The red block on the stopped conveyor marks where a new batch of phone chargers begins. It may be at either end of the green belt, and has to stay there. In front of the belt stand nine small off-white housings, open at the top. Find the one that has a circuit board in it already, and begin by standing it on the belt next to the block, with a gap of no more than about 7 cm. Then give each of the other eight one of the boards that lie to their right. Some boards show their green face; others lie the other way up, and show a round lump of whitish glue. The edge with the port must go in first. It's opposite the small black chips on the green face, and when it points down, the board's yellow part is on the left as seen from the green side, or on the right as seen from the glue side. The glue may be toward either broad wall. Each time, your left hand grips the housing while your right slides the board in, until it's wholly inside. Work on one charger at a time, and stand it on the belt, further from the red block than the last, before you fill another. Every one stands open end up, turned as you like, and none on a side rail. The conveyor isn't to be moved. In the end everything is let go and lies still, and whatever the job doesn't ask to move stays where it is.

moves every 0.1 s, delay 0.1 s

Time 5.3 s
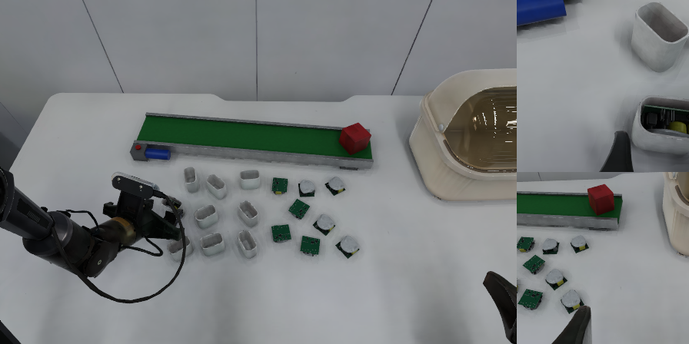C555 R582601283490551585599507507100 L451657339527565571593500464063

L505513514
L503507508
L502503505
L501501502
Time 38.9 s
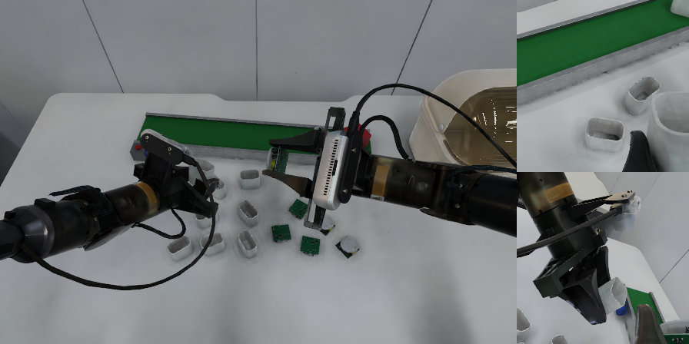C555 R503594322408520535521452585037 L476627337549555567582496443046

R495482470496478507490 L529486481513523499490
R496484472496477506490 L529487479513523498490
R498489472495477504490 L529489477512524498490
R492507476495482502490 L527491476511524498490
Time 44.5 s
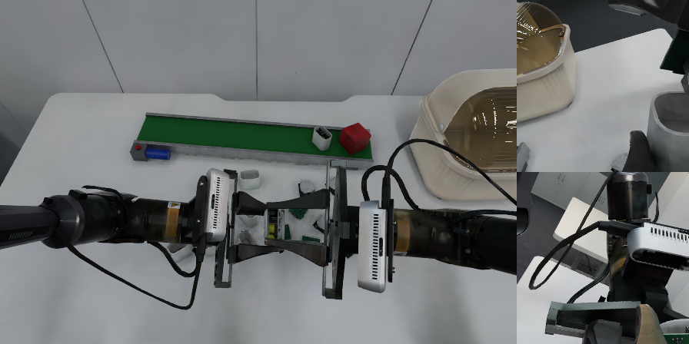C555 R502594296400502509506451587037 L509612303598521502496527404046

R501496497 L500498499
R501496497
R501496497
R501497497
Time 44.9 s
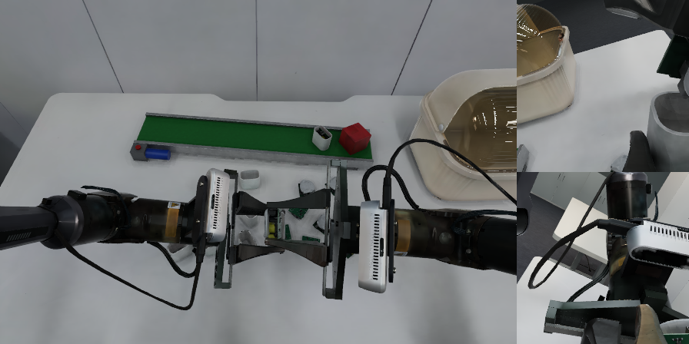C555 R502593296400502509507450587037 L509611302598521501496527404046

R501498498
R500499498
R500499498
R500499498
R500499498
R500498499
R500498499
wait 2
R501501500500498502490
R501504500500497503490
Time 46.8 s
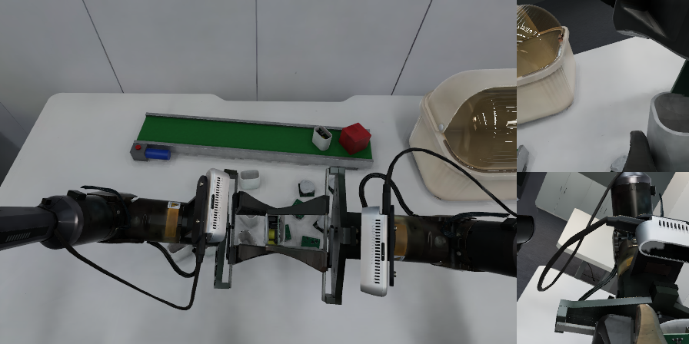C555 R502596295400498506507455589037 L509611302598521501495527404046

R501510508489501500490
R501510508490501499490
R500508506493501499490
R500507505496501499490
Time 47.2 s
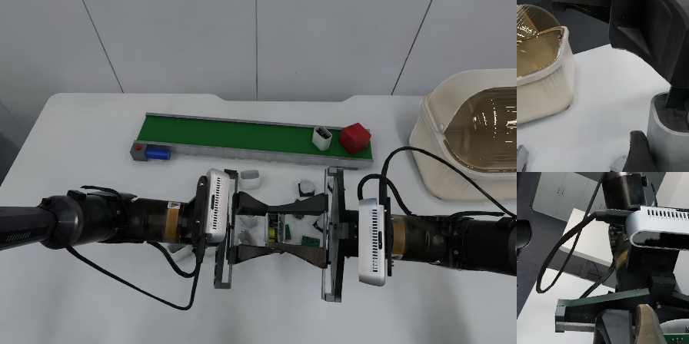C555 R502597297400499508508463593037 L509611302598521501495527404046

R500506504
R500506504
R500506503
R500506503
R500506503
R500505503
R500505503
R500505503
R500505503
R500505503
R500505503
R501505503498500499514
R501505503498501499509
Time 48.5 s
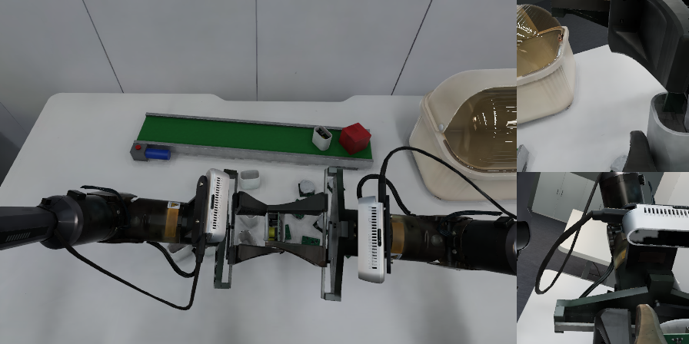C555 R502597297400498508508465593038 L509611302598521501495527404046

R507497499499500500506 L503503509499499501490
R514489495 L505506518497498502490
R517489497501504498500 L508512530494496504490
R517493500503507496500 L508518537492494506490
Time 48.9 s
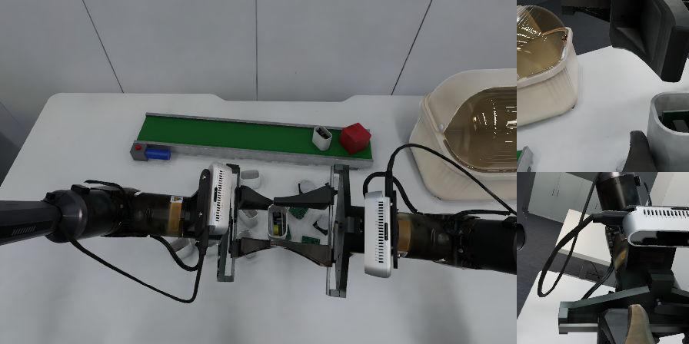C555 R505596298401498510510466594046 L510611306598521502496526404046

R515498503503509495500 L507521537492494507490
R513504508503511495500 L507522538493494508490
R512508511503513494500 L507523539493494508490
R512510513504515493500 L506524541493494508490
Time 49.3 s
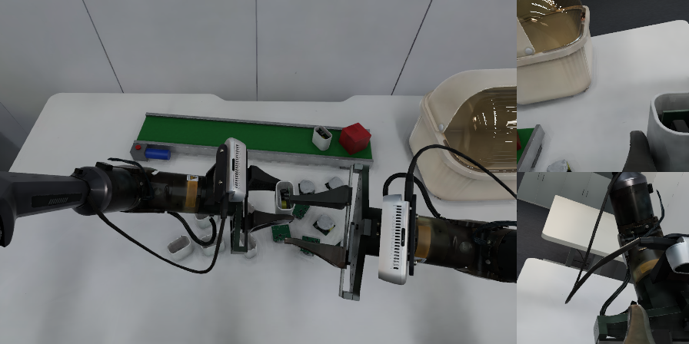C555 R509596299402503519517463591046 L513615318596526506501518402046

R509507509503511495500 L503519528495495506490
R509509509503510495507 L503519528495495506490
R510511509502510493507 L504520532495494506490
R512513511503512492500 L506523540494493506490
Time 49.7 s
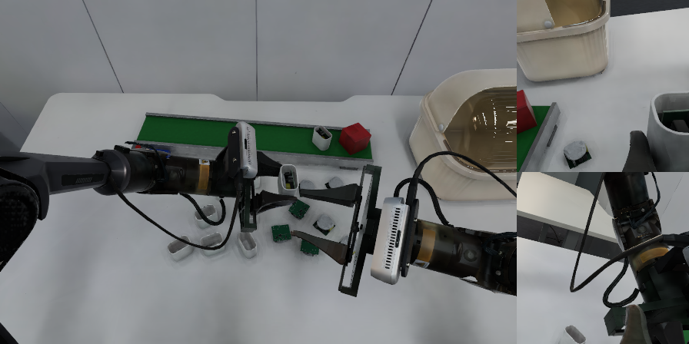C555 R513599303406508533527460588050 L515619328595531510506513401046

R509509507502509494500 L503519529496495505490
R510510509501509493500 L503520529496495505490
R512512511501509492500 L504521532496494505490
R514516514500511490500 L505523539495492505490
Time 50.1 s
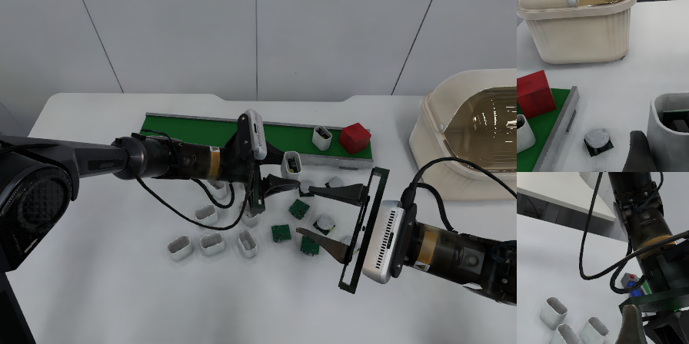C555 R516603307411515543533457584052 L517624339593534513511508401046

R510511509501508493500 L503519529496494505490
R511511510500508493500 L503519529497494504490
R513513511499509492500 L504520533497494504490
R515516514498510490500 L505522540497492504490
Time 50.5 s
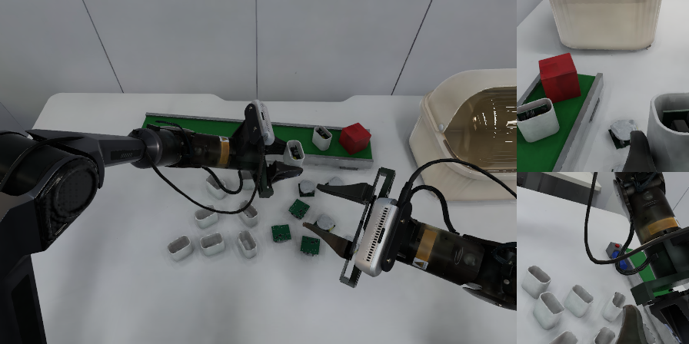C555 R520608311418523552538455581052 L519629349591537518518504402046

R511511509499507492500 L502518529497494504490
R511511509498507492500 L502518529498493504490
R512512511498507491500 L504519533498493503490
R515514514497509490500 L505522540498491503490
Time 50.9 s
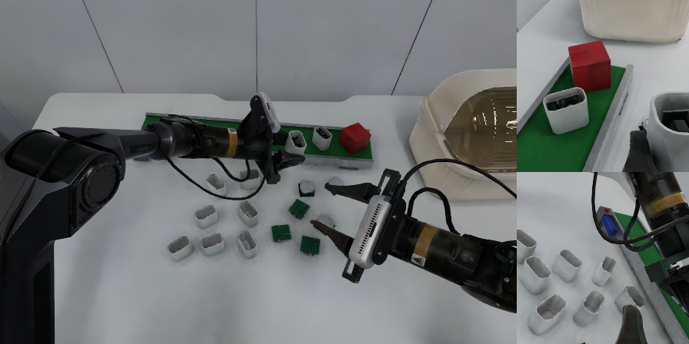C555 R524614315426534558541454579052 L521633360589539523524501403046

R510507510498506493500 L502519529498493503490
R510509510497506493500 L502518530498493503490
R511512511495507491500 L504519534499493502490
R513515513494508490500 L505520539499492502490
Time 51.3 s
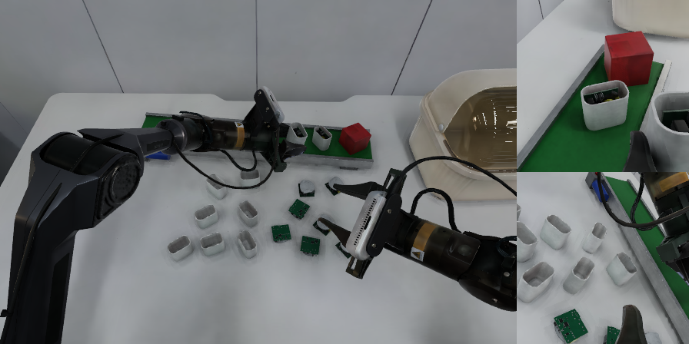C555 R529619318435543562543453577052 L523638370587541528531499405046

R515520514492508488500 L504523540499490502490
R516522514490508488500 L504524541499490501490
R513517512491507490500 L502520533500491501490
R516519512489508490500 L504522527500493501490
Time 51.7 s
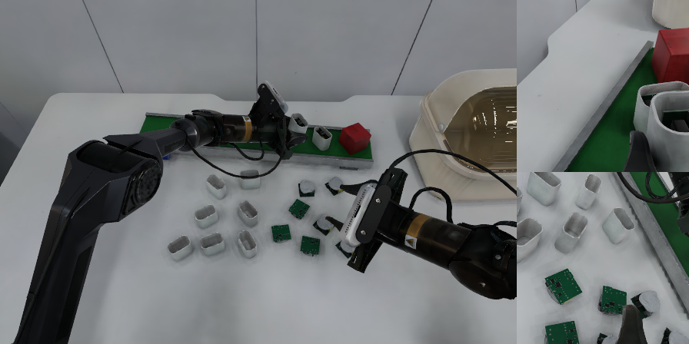C555 R533626322447556563544455578052 L525644383584540536540498408046

R519522513487509489500 L505526524500493501490
R521526512483509489500 L507528516500495501490
R521528511482509490500 L507529507500497502490
R519527509480508492500 L507523502
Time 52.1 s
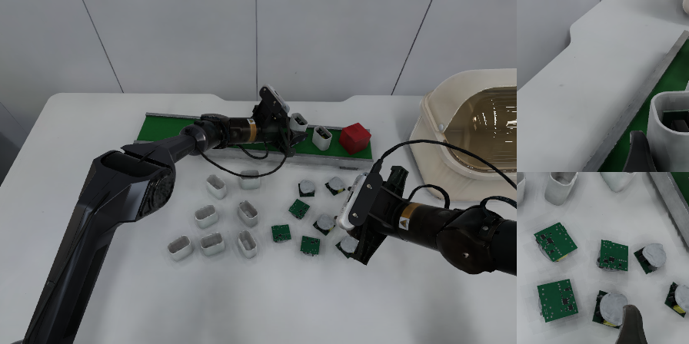C555 R540634326460572557547463580052 L526652390582540540545497411046

R518526508479508493500 L506517501
R515524506478507496500 L503509502
R513523505478507498500 L502504503
R510520504479505501500 L500502503502499502514
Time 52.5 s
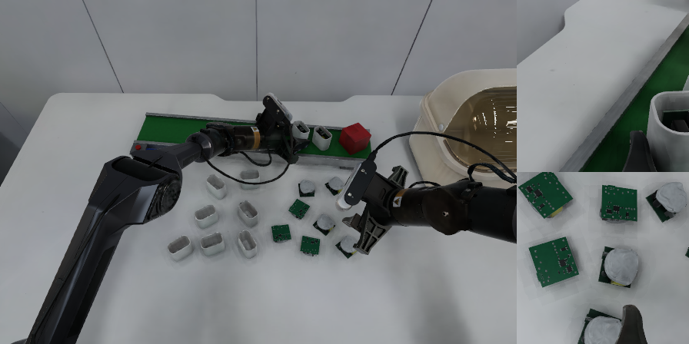C555 R546643328471586541554479582052 L528657389582541540546496411046

R508518504480505503500 L500502503502499502509
R504513503484503503500 L501493502501499502506
R502508503487502503500 L501483502
R501503501493500502500 L500470502
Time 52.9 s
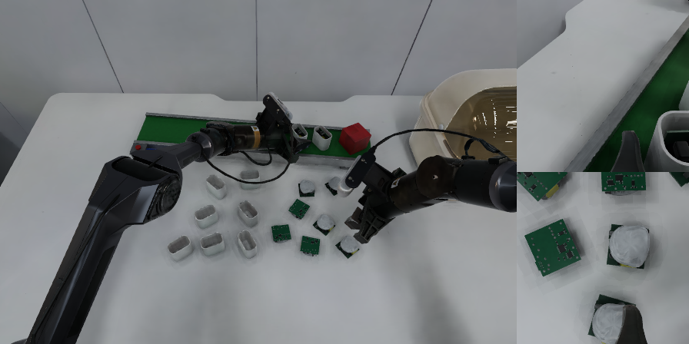C555 R548649329472593524560498580052 L528656389582541540546496411055

R500500500497499501500 L500460502
L500461502
L500466491496497497500
R500498501 L500470481490496493500
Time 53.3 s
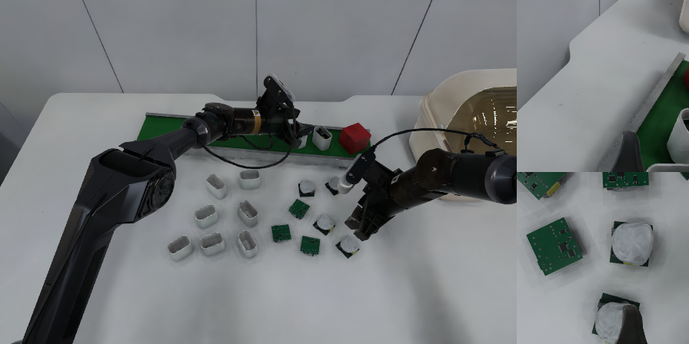C555 R549650329471593520560502580052 L528643390582540540546495411055

L497480472486494489500
L496489468484493487500
L491497467485490487500
L488502469486488487500
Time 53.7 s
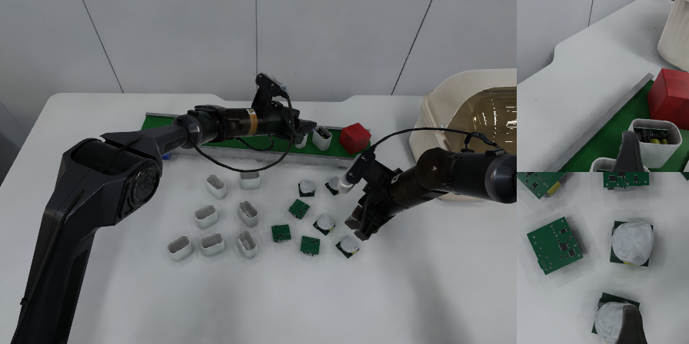C555 R549650330471594520560502580052 L527636381584536541551475417055

L486502469488486488500
L485501469489485489500
L485501467491483491500
L485501466492481492500
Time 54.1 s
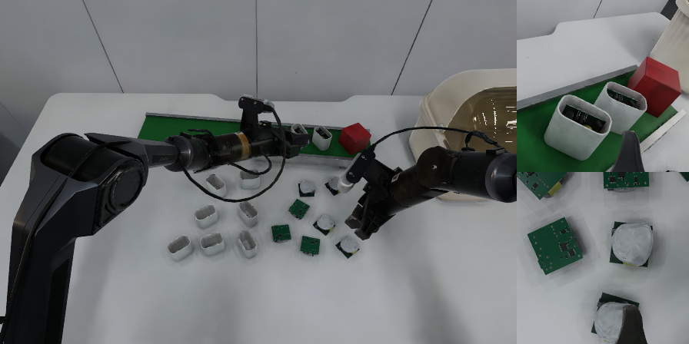C555 R549650330471594520560502580052 L522636371581531550559455433055

L484503464494479495500
L481505464495478498500
L486505475498485500500
R492500502 L483506476499486503500
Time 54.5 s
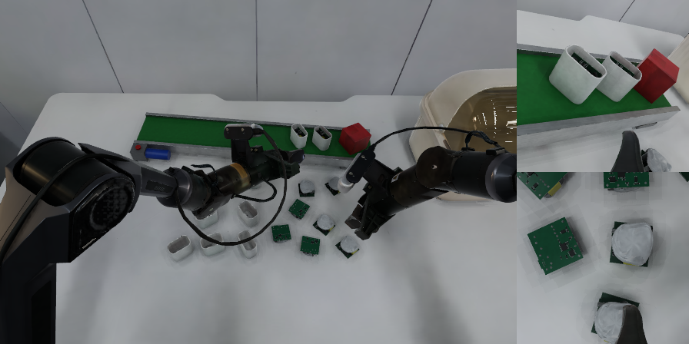C555 R549650330471594520560502580052 L517637359569531565569445453055

R484501505499499500500 L480508472499486505500
R484501505 L481508473499487506500
R475502507 L479510474499488508500
R467503509 L476511474499487509500
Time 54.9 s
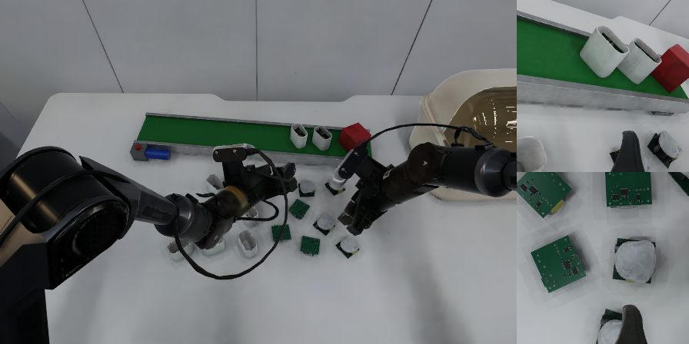C555 R544650332470593519560503580052 L511639351557535575578447466055

R465503509 L475511474500488510500
R465507510 L472512473500487512500
R466511511501501499500 L469513472499487513500
R471511509 L472511476499489512500
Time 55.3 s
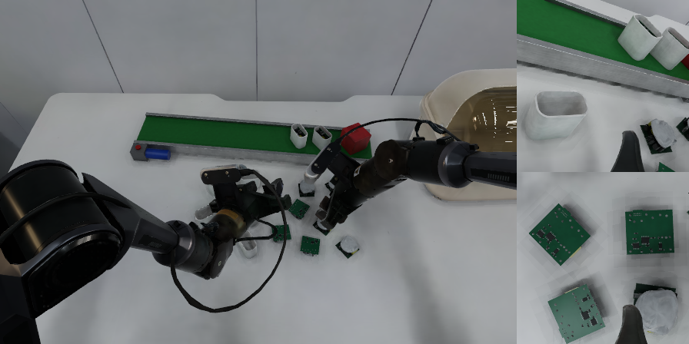C555 R533652335470594518560503580052 L503642342541540582586454479055

R481513507 L470511475499489514500
R489514506 L469511473499489516500
R494511506 L474509476499491514500
R495505504 L473510474499491515500
